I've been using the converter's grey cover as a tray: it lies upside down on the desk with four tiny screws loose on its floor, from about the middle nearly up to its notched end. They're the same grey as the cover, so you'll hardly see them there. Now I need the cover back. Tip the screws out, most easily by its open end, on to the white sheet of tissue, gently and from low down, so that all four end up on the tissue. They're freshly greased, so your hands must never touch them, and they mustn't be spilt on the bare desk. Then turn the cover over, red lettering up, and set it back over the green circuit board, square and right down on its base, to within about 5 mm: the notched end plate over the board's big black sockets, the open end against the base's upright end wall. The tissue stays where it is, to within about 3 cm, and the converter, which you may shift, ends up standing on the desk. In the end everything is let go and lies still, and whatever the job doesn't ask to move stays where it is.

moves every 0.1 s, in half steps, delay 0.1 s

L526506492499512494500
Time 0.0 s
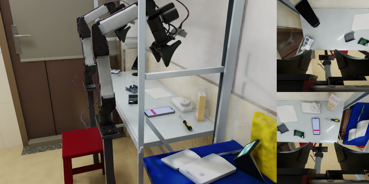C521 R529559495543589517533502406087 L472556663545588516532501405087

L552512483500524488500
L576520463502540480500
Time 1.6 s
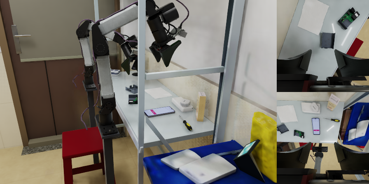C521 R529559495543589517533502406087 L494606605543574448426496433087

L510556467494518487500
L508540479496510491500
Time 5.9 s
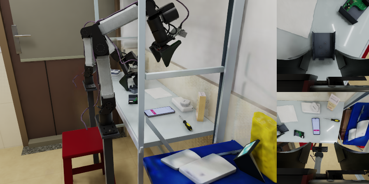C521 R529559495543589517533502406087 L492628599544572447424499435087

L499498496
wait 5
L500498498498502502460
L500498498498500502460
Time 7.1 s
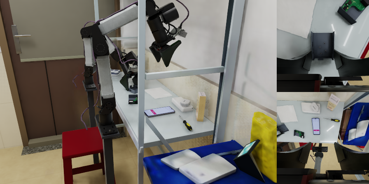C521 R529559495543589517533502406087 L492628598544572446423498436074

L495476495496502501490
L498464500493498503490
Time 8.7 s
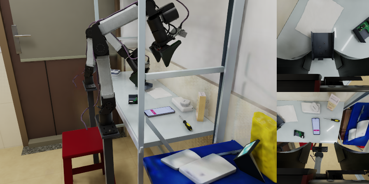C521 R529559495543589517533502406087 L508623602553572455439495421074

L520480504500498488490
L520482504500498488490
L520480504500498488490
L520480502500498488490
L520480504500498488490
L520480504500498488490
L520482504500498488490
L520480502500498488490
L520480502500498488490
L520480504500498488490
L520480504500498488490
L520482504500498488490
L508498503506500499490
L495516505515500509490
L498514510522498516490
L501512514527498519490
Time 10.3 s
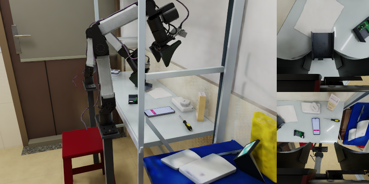C521 R529559495543589517533502406087 L507624602550574456439494421074

L509500516529498521490
L513494519531500522490
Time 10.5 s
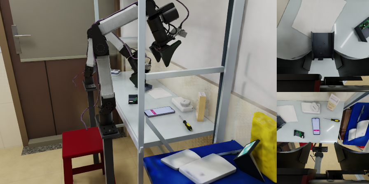C521 R529559495543589517533502406087 L508624602546579459439495421074

L511492518529500521490
L505494517528500523490
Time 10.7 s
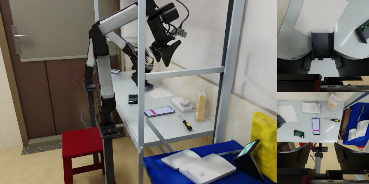C521 R529559495543589517533502406087 L511622602541584464439496421074

L499498516526500523490
L497498516526500523490
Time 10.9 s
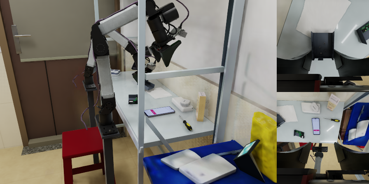C521 R529559495543589517533502406087 L512621602537587468439496421074

L495498515526500523490
L493498517524500523490
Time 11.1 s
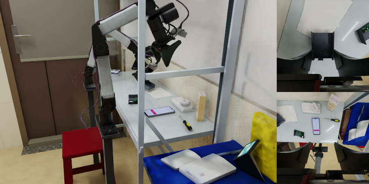C521 R529559495543589517533502406087 L512620602534589470439496420074

L493498517525500521490
L491498517525502521490
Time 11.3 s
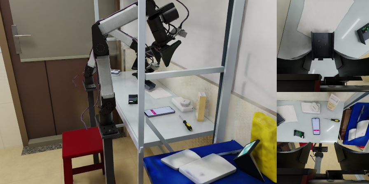C521 R529559495543589517533502406087 L514619602529592474440496420074

L489498516524498523490
L485498514524496525490
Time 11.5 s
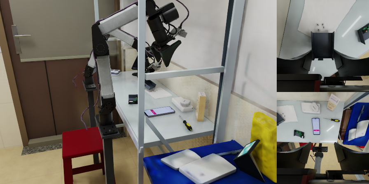C521 R529559495543589517533502406087 L514618602525594477439497420074

L483498515526496527490
L479498517527496529490
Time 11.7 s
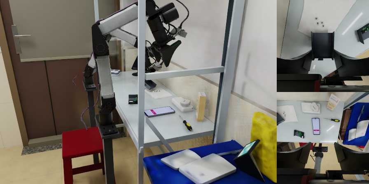C521 R529559495543589517533502406087 L515617601520596480439496421074

L479496517529496530490
L477494516531496532490
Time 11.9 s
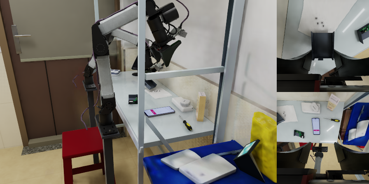C521 R529559495543589517533502406087 L516616601516597484439496421074

L481494515529498530490
L481496515528498527490
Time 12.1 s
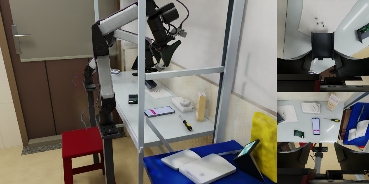C521 R529559495543589517533502406087 L517615600512598487439497421074

L481502517524498523490
L483504517521498518490
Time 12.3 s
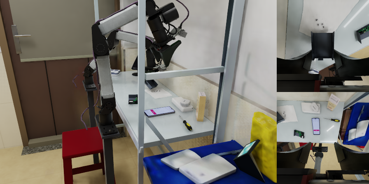C521 R529559495543589517533502406087 L518614599507599491439497421074

L483506517518498513490
L485506518514496511490
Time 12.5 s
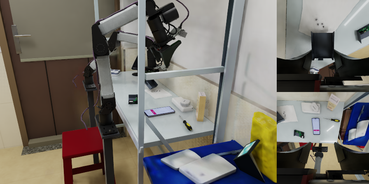C521 R529559495543589517533502406087 L518614599506600492439497421074

L494504513508498503490
L504502511502498498490
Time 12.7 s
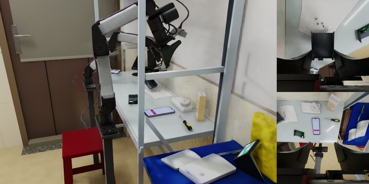C521 R529559495543589517533502406087 L518614599505600493439497421074

L506504511
L504504511
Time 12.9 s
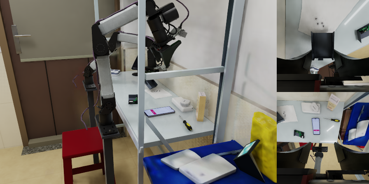C521 R529559495543589517533502406087 L518614599505600493439497421074

L504504509
L505504507
L505504507
L505504507
L505504507
L504504509
L504504509
L504504509
L505504507
L503504507
L503504507
R502500500 L499498504504500503490
R506498503500500498500 L494492501501498506490
R522488522511500486500 L505476485494494501490
R539480542519498473500 L509466473486490498490
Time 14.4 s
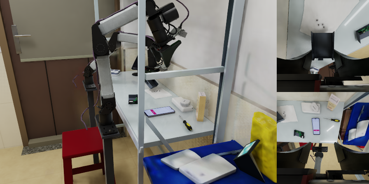C521 R529558495543588517533502406087 L519612599507599492439498421074

R561466568532498457500 L539442444470488476490
R570452586540496444500 L567424421457486456490
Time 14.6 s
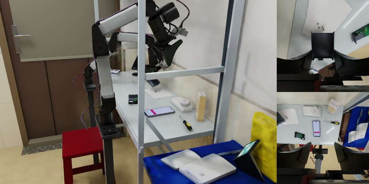C521 R533559499549585521534504406087 L522608596511598486441495419074

R570428606552492434500 L587404400444486441490
R568412618560490427500 L600374384434486427490
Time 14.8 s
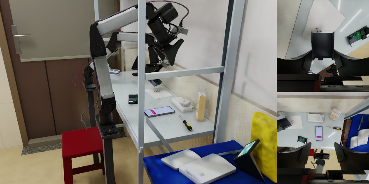C521 R536558503556578527536507407087 L524608592516597480443493418074

R551400625566484428500 L589344380426490424490
R537394624568480429500 L578332382422492423490
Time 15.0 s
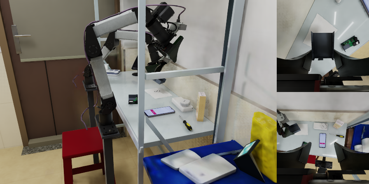C521 R540554514568562540541514410087 L531600583534587465445488417074

R513386618569476433500 L556324392421498429490
R494382615569472435500 L543318398421502431490
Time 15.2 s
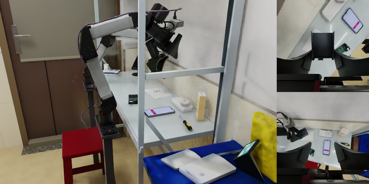C521 R541551520572550549546519413087 L533594578543579455445483418074

R469380606570468439500 L519312406423510431490
R448380598569464441500 L499304413425514432490
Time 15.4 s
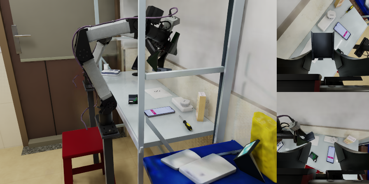C521 R540547528573533559554525420087 L534587572551565444444477421074

R426386584569460445500 L471298422426520434490
R409388575567456445500 L455292431427524432490
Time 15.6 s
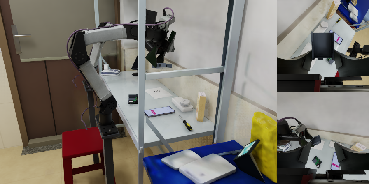C521 R535543537569512571565531431087 L533577566557547432438470428074

R390398559564454449500 L429298445430528435490
R373406548562450450500 L411306454432530435490
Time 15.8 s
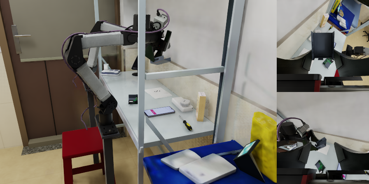C521 R529540542562496578575533443087 L528568562557530424431466436074

R356418531559448452500 L388318466438534436490
R345426517559446454500 L371328473442538437490
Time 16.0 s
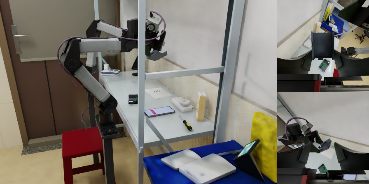C521 R520537546551480584584532456087 L521561559554515417424465445074

R333442501555446455500 L352344486446540438490
R328454487552444457500 L338356497450540438490
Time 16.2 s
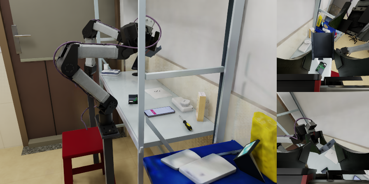C521 R512536547541470586590531468087 L514556558549504413419466453074

R328472473548446460500 L328378508456540441490
R332488464544448461500 L321394515460540442490
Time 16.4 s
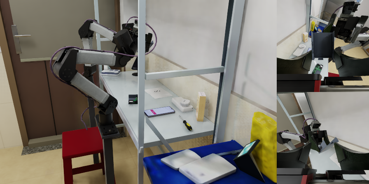C521 R500536547526458587595526483087 L504550558540491409412469464074

R363488469539464466500 L334418521467536447490
R394482477536478472500 L347438523472532454490
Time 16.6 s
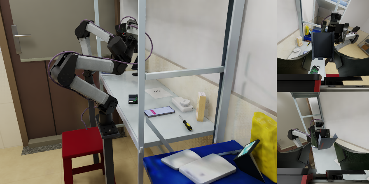C521 R485538545509447584598517501087 L488546558527479406405476478074

R433464502528488479500 L384450522478522464490
R469460523521498487500 L412460517483514471490
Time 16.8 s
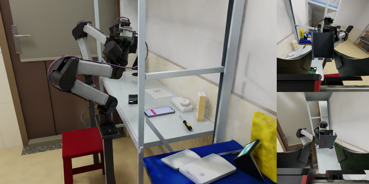C521 R476536545497441580599510511087 L479544560518474405403482486074

R498476534507504497500 L443464512486508477490
R512486537499508504500 L464470510489502484490
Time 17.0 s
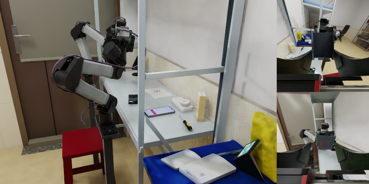C521 R474537549494441580598510514087 L475543560514472405402486490074

R513480517502510502500 L478472508490498488490
R513484508501510504500 L484474507490496490490
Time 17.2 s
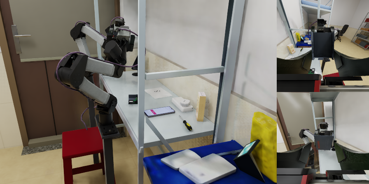C521 R474536550494441580599509514087 L474543560513471405401487491074

R505482495504506499500 L490472510492494490490
R493476482509502496500 L496472513491492492490
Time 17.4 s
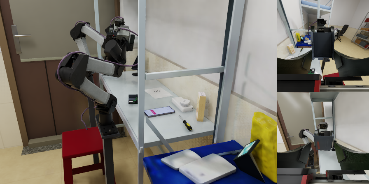C521 R474536551495441581599510513087 L474543560513471405401487491074

R493476482509502494500 L496472513491492492490
R494480487507502495500 L496472511493492493490
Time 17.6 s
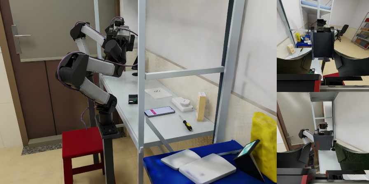C521 R474536551495441580599510513087 L474542560513471405401487491074

R494482489507502495500 L494474509493492493490
R494482489507502497500 L494474509493492493490
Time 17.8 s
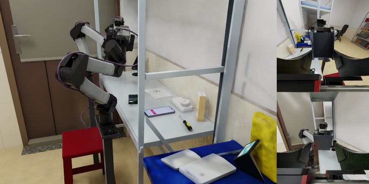C521 R474536550495441580599510514087 L474542560513471405401487491074

R496484489507502497500 L496476509493492493490
R497484491505502497500 L498476510493492495490
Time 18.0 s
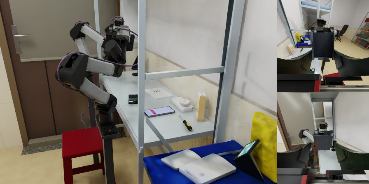C521 R474535550495440580599509514087 L474542561513471405401487491074

R499486492 L500478510493492495490
R499486492505502497500 L498478510493492493490
